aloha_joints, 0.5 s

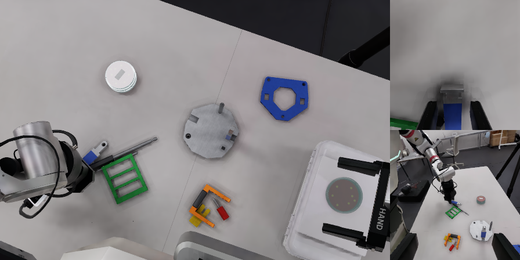R joints -11 -50 -16 -116 58 -88 29, 242 -175 396, -7 94 -33, 99 2 -14, 88. L joints -12 60 -49 -106 -146 -55 64, 147 300 21, 0 0 -100, 43 90 0, 37. Camera 165 19 1067, 15 5 -99, 33 -94 0
[-0.205, 1.051, -0.854, -1.845, -2.542, -0.959, 1.124, 0.42, -0.189, -0.873, -0.285, -2.018, 1.009, -1.532, 0.503, 1.00]

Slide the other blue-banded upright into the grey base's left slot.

[-0.212, 1.030, -0.861, -1.813, -2.545, -0.945, 1.133, 0.41, -0.189, -0.873, -0.285, -2.018, 1.009, -1.532, 0.503, 1.00]
